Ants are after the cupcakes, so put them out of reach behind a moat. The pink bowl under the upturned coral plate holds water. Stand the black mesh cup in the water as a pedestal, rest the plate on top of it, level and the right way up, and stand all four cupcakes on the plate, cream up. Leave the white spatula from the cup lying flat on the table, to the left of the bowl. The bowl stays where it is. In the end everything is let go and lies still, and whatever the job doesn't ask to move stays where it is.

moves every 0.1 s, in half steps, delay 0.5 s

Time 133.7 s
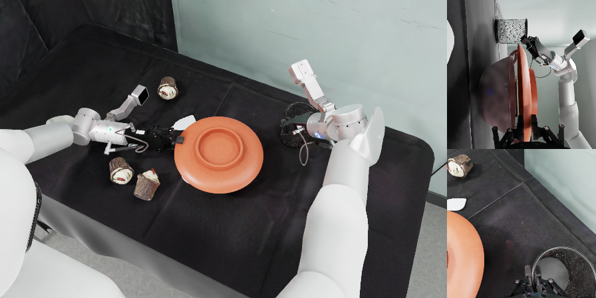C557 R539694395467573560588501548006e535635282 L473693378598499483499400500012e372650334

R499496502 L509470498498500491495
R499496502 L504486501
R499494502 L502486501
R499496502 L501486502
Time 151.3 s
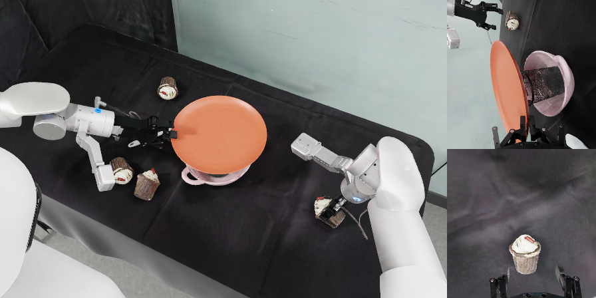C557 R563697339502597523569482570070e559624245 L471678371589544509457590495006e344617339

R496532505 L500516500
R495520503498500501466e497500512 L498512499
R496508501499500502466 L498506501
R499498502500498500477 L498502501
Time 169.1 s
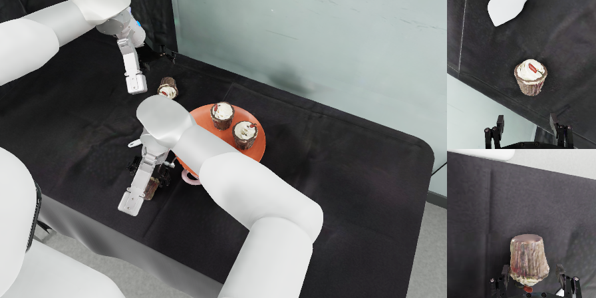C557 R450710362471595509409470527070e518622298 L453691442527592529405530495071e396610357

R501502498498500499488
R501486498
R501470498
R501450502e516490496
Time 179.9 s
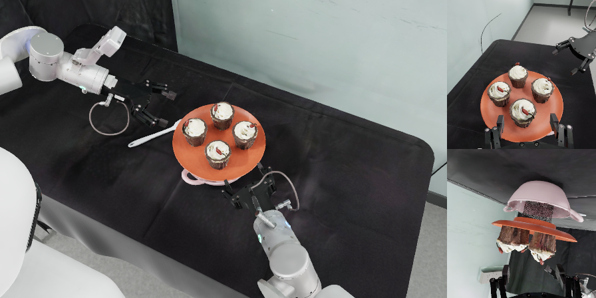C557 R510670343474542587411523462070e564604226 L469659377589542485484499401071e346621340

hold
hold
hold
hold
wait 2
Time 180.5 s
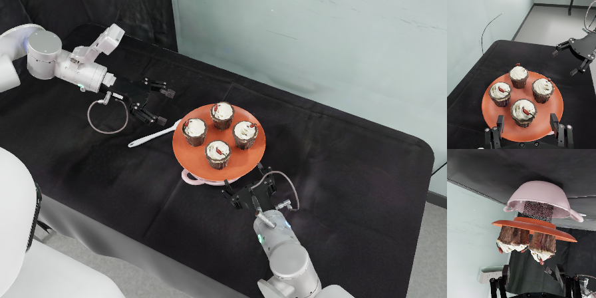C557 R510670343474542587411523462070e564604226 L468658377589542485484500401071e345620339

hold
hold
hold
hold
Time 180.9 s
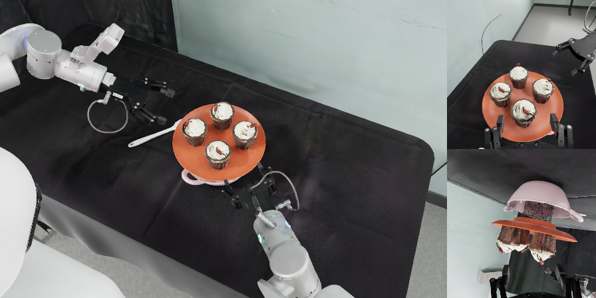C557 R510670343474542587411523462070e564604226 L468658377589542485484500401071e345620339

hold
hold
hold
hold
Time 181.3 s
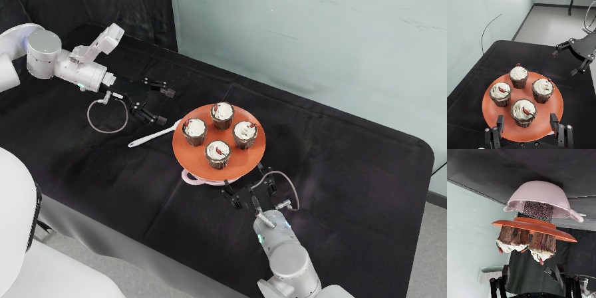C557 R510670343474542587411523462070e564604226 L468658377589542485484500401071e345620339

done
